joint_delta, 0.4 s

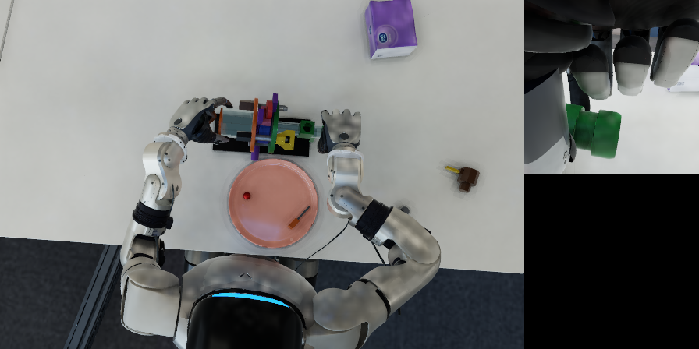R joints -43 -52 68 -19 -23 59 18, 336 -114 79, 2 9 -100, -100 -6 -3, 25, tips -12 -79 124, -13 -116 124, -1 -82 78, 13 -84 74, 29 -88 66. L joints -9 23 -7 -15 39 26 -44, 322 89 96, 7 -82 -57, 100 7 3, 55, tips 17 56 136, 15 125 135, 20 80 83, 32 82 74, 44 86 63. Camera 132 -11 899, 12 2 -99, 13 -99 0

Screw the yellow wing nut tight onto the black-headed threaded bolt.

R499496500500502490504513t499504501i499496501r500500500 L498501498496502508492457t500500500m500500500
